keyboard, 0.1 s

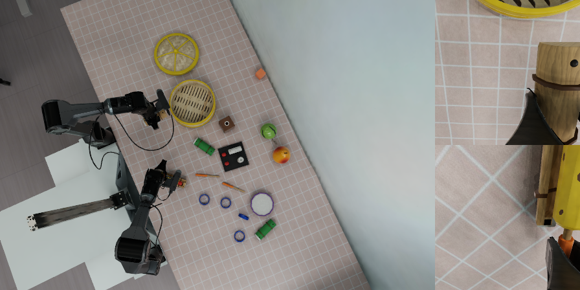R -262 1164 3, -13 99 4, -36 -1 -93, 9. L -271 1070 253, 2 100 0, 42 -1 -91, 37. Camera 1199, 0 99 12, 100 0 0

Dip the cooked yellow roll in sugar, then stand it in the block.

R> d11 r6 w1 i1 e2 x9 L> x6
